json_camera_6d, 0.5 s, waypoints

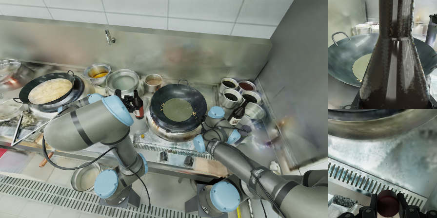R 266 217 929, -2 64 77, 96 -20 19, 30. L -180 -31 962, 91 8 41, 21 76 -62, 75. Camera 1011, 2 -63 -77
{"right": {"position": [0.266, 0.217, 0.929], "rotation": [-0.274, -0.744, 0.609, 0.962, -0.200, 0.188], "gripper": 0.030}, "left": {"position": [-0.180, -0.031, 0.962], "rotation": [0.357, -0.647, -0.674, 0.213, 0.759, -0.616], "gripper": 0.075}}

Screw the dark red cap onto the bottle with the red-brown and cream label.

{"right": {"position": [0.176, 0.102, 0.869], "rotation": [-0.545, -0.655, 0.523, 0.838, -0.412, 0.357], "gripper": 0.000}, "left": {"position": [-0.176, -0.030, 0.958], "rotation": [0.356, -0.649, -0.672, 0.220, 0.757, -0.615], "gripper": 0.036}}
